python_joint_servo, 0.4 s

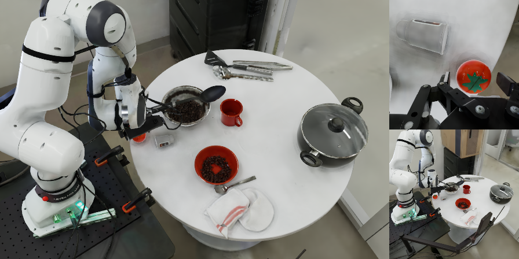R joints 30 40 -11 -149 -38 191 -23, 321 166 26, 0 0 -100, -99 11 0, 82. Camera 48 -615 1272, 32 45 -83, 82 -57 0
arm.servo_j([0.532, 0.704, -0.188, -2.599, -0.664, 3.337, -0.403])
arm.gripper.move(0.082)

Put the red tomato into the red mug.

arm.servo_j([0.532, 0.704, -0.189, -2.600, -0.664, 3.339, -0.403])
arm.gripper.move(0.037)
